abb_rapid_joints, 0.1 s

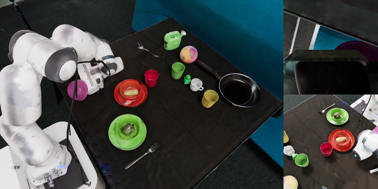R joints 16 27 9 -122 36 76 47, 266 268 57, -97 21 -15, -14 -93 -34, 49. Camera 230 -435 860, 31 44 -84, 82 -57 0
MoveAbsJ [15.6,26.5,8.6,-121.7,35.7,75.8,47.0], vmax, fine, tool0;
g_MoveTo 48.7;

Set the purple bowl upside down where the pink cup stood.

g_MoveTo 80.1;
